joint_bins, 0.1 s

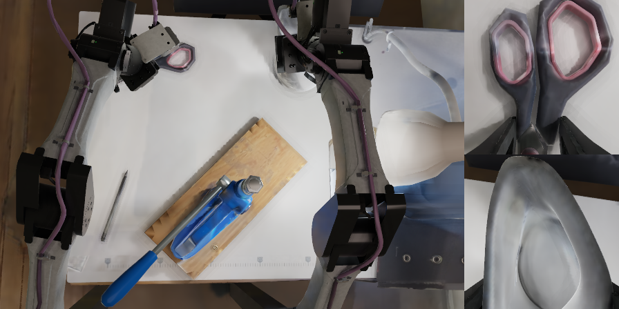R joints -1 132 117 -49 1 -9, 553 -238 114, 44 -2 -90, 13 -99 8, 67. L joints -12 148 126 -49 17 41, 546 63 14, 23 -35 -91, -83 -56 0, 31. Camera 212 26 1004, 14 -14 -98, -2 -99 14

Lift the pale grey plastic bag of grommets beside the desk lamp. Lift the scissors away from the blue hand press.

128 129 129 126 128 128 255 128 125 122 133 128 128 158
